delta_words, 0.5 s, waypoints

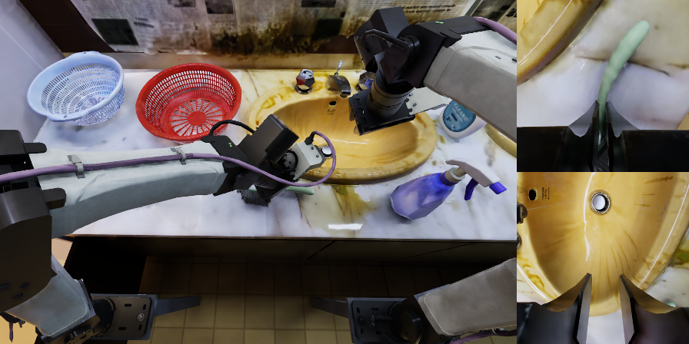R 226 410 338, 31 88 35, 20 30 -93, 29. L 50 524 222, 54 82 21, 39 -2 -92, 7. Camera 558, 0 89 46, 100 0 0

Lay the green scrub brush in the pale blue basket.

R right 0 tipaway 0 open 1 L left 6 up 53 away 2 tipaway 2 ccw 2 tipright 1 close 7
